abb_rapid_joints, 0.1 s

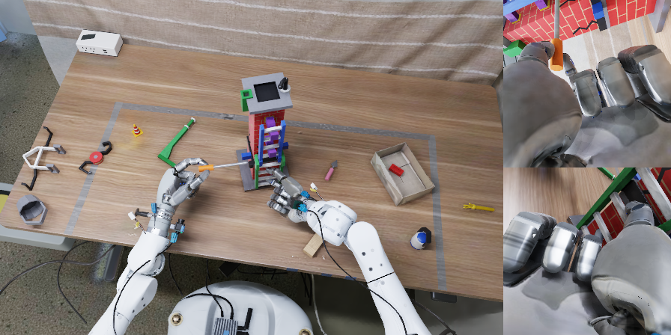R joints -46 -36 -24 -105 111 -34 -50, 560 -46 97, 49 87 1, 2 -2 100, 43, tips -53 -136 235, -50 -190 235, -20 -143 134, 1 -143 131, 21 -149 124. L joints 67 17 15 -86 -23 -30 -2, 522 112 176, 34 -91 24, 92 27 -28, 12, tips -61 155 216, -62 175 217, -32 149 122, -11 151 120, 9 156 112. Camera 32 -62 1116, 47 6 -88, 12 -99 0
T_ROB_R: MoveAbsJ [-46.1,-36.3,-23.5,-104.9,111.1,-34.2,-49.8], vmax, fine, tool0;
T_ROB_R: g_MoveTo 42.6;
T_ROB_R: Set_thumb [-52.7,-136.4,235.0];
T_ROB_R: Set_index [-50.1,-190.0,235.4];
T_ROB_R: Set_middle [-20.0,-142.6,134.5];
T_ROB_R: Set_ring [1.0,-143.4,131.3];
T_ROB_R: Set_little [20.7,-148.9,123.7];
T_ROB_L: MoveAbsJ [67.5,16.5,15.2,-86.1,-22.6,-30.3,-2.2], vmax, fine, tool0;
T_ROB_L: g_MoveTo 12.1;
T_ROB_L: Set_thumb [-60.9,154.5,216.0];
T_ROB_L: Set_index [-61.5,175.5,217.1];
T_ROB_L: Set_middle [-31.6,148.8,122.2];
T_ROB_L: Set_ring [-10.8,150.9,119.9];
T_ROB_L: Set_little [9.0,156.3,112.5];

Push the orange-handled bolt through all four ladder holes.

T_ROB_R: MoveAbsJ [-45.1,-35.9,-24.0,-104.0,111.2,-34.4,-49.6], vmax, fine, tool0;
T_ROB_R: g_MoveTo 0.0;
T_ROB_R: Set_thumb [-52.7,-136.3,235.0];
T_ROB_R: Set_index [-50.1,-189.9,235.4];
T_ROB_R: Set_middle [-20.0,-142.5,134.6];
T_ROB_L: g_MoveTo 0.0;
T_ROB_L: Set_thumb [-60.9,154.4,216.0];
T_ROB_L: Set_index [-61.5,175.4,217.1];
